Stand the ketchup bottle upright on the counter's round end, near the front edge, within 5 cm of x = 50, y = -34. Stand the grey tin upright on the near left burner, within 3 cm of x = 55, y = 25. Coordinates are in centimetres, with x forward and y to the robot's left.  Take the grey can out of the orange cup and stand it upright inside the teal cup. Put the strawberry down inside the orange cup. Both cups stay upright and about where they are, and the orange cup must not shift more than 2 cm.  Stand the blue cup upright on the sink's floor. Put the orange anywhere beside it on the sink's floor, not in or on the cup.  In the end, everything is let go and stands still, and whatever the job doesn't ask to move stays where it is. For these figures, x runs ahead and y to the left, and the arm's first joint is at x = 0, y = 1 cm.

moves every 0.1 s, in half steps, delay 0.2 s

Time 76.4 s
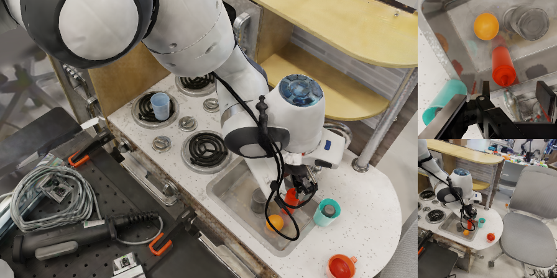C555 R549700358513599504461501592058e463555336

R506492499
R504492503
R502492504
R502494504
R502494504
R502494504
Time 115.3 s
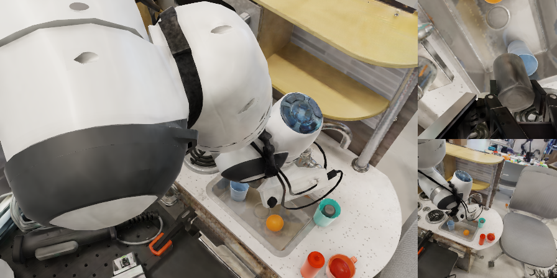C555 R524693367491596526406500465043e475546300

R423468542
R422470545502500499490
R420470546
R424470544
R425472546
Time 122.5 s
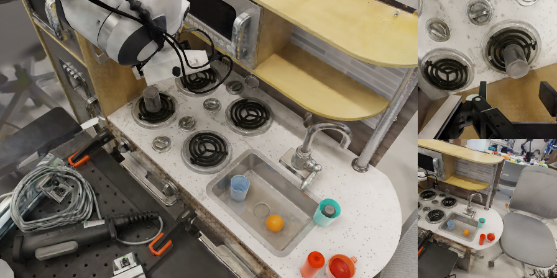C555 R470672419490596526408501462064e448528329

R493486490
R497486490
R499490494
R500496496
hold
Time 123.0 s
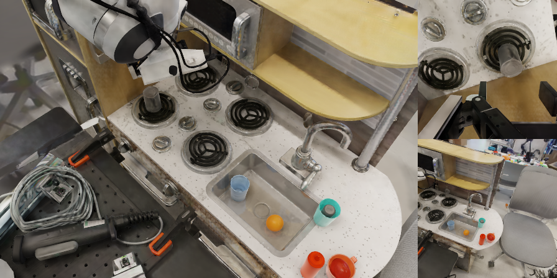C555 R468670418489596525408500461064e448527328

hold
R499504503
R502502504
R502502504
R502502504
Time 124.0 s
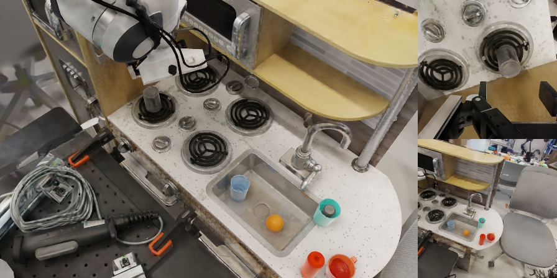C555 R468670418489596525408500461064e447526328

R502502504
R500502504
R500502504
R500502504
R502502504
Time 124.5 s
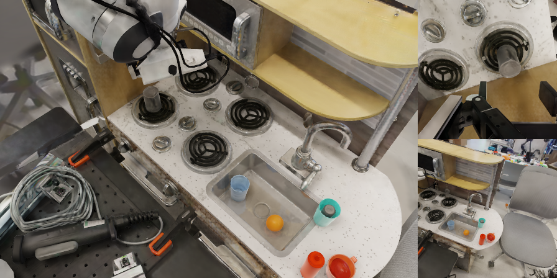C555 R468670418489596525408500461064e447526328

R502502504
R502502504
R500504504
done
